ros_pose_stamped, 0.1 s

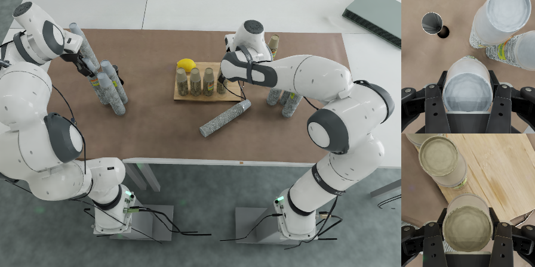R 500 -79 148, 14 23 -96, 87 -49 1, 52. L 451 490 236, 11 -21 -97, -86 -51 1, 52. Camera -272 -6 1130, 44 2 -90, 3 -100 -1
right_pose: {position: {x: 0.5001, y: -0.0785, z: 0.1480}, orientation: {x: -0.856, y: -0.500, z: -0.118, w: 0.064}}
right_gripper: {position: 0.0516}
left_pose: {position: {x: 0.4508, y: 0.4900, z: 0.2365}, orientation: {x: 0.862, y: -0.493, z: 0.100, w: 0.064}}
left_gripper: {position: 0.0522}

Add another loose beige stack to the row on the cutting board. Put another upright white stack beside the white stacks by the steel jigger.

right_pose: {position: {x: 0.5053, y: -0.0734, z: 0.1368}, orientation: {x: -0.860, y: -0.492, z: -0.115, w: 0.064}}
right_gripper: {position: 0.0509}
left_pose: {position: {x: 0.4550, y: 0.4780, z: 0.2356}, orientation: {x: 0.860, y: -0.493, z: 0.117, w: 0.065}}
left_gripper: {position: 0.0520}
